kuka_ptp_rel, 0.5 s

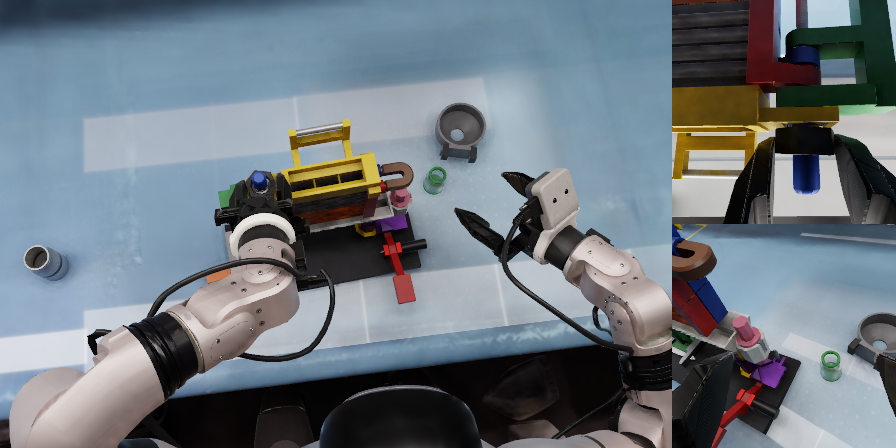R joints -15 -60 -14 -18 71 53 17, 322 -172 188, 73 56 -40, 52 -83 -20, 81. L joints -152 62 -130 -32 18 5 -52, 333 96 273, 80 5 -59, -7 100 -2, 34. Camera 86 37 952, 28 -3 -96, -10 -100 0

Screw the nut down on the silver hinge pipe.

R: GRIP(81.0)
L: PTP_REL {A1 1.37, A2 10.71, A3 0.70, A4 4.46, A5 13.11, A6 -18.00, A7 15.02}
L: GRIP(0.0)
